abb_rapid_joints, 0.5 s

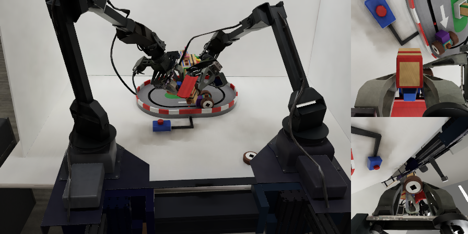R joints 21 43 -8 46 106 76, 290 -19 171, -82 43 -37, -57 -62 54, 51. L joints -34 -7 42 -29 33 -73, 264 39 183, 18 -45 -87, 82 -42 39, 31. Camera -723 124 713, 84 -6 -55, -7 -100 0
T_ROB_R: MoveAbsJ [20.6,42.6,-8.1,45.7,106.2,76.3], vmax, fine, tool0;
T_ROB_R: g_MoveTo 50.9;
T_ROB_L: MoveAbsJ [-34.4,-7.1,42.0,-29.4,32.9,-72.6], vmax, fine, tool0;
T_ROB_L: g_MoveTo 31.2;

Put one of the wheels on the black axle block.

T_ROB_R: MoveAbsJ [21.7,41.9,-4.8,46.6,104.3,75.4], vmax, fine, tool0;
T_ROB_R: g_MoveTo 10.7;
T_ROB_L: MoveAbsJ [-34.5,-7.1,41.9,-29.1,33.1,-72.8], vmax, fine, tool0;
T_ROB_L: g_MoveTo 0.0;
